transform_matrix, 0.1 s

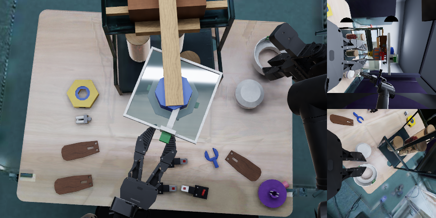R 525 -227 112, 20 28 -94, 82 -58 0, 21. L 300 64 277, 95 -30 0, -30 -95 0, 35. Camera 167 53 1206, 20 1 -98, 6 -100 0
right matrix: 0.543 0.815 0.203 0.525 0.764 -0.579 0.283 -0.227 0.349 0.002 -0.937 0.112; gripper: 0.021
left matrix: 0.000 -0.304 0.953 0.300 -0.002 -0.953 -0.304 0.064 1.000 -0.002 -0.001 0.277; gripper: 0.035

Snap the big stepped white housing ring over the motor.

right matrix: 0.543 0.815 0.203 0.528 0.764 -0.580 0.283 -0.222 0.348 0.001 -0.938 0.094
left gripper: 0.034
